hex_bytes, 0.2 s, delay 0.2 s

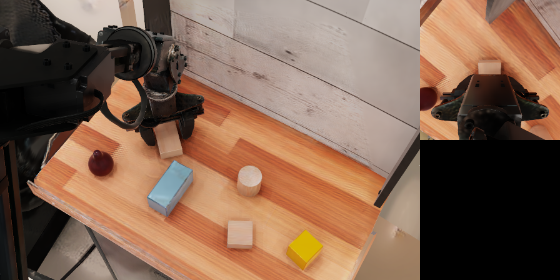R -56 612 371, 1 100 1, 97 -1 26, 40. Camera 631, 0 86 50, 100 0 0

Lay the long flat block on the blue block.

7E77EE70C80F7D581EA76
